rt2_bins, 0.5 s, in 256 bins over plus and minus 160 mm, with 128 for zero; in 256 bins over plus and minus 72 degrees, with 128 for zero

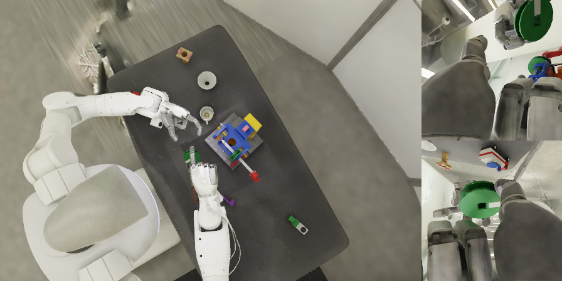R 380 38 243, 16 67 -72, -54 -55 -63, 54, tips -54 -66 198, -51 -131 198, -23 -77 97, -4 -81 91, 15 -88 82. L 395 116 270, -23 -96 15, 95 -25 -17, 73, tips -54 57 200, -53 143 199, -21 75 100, -1 76 94, 18 83 84. Camera 385 -87 1322, 8 14 -99, 87 -50 0

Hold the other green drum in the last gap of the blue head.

0 124 124 163 138 127 126 226 128 128 128 128 128 128 128 128 128 128 128 128 128 128 128 123 105 122 109 164 95 60 128 128 128 128 128 128 128 128 128 128 128 128 128 128 128
